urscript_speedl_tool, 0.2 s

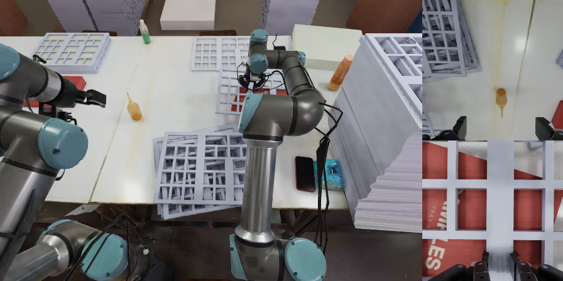R 197 859 909, 0 100 0, -100 0 9, 29. L -370 491 467, 0 87 50, -100 0 1, 88. Camera 933, -1 83 56, 100 1 0

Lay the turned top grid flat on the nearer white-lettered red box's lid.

speedl(in_tool([0.000, 0.002, 0.002, 0.00, 0.00, 0.00]), a=5) # right
rq_move(97) # right
speedl(in_tool([0.000, 0.000, 0.000, 0.00, 0.00, 0.00]), a=5) # left
rq_move(0) # left
